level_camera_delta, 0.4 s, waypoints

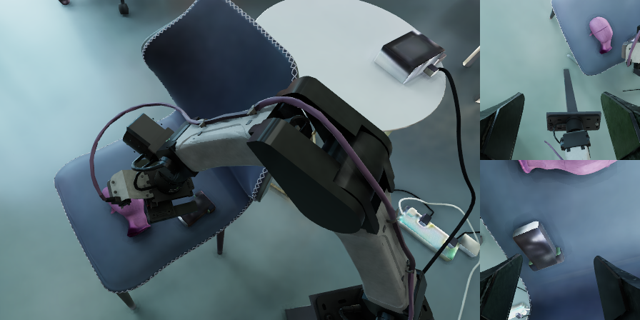R -102 626 258, -34 94 0, -36 -13 92, 82. L -378 263 182, -8 89 45, 98 -1 18, 87. Camera 1162, 7 87 49, 100 -8 0

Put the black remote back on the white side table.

R538514490496455493494 L500500500
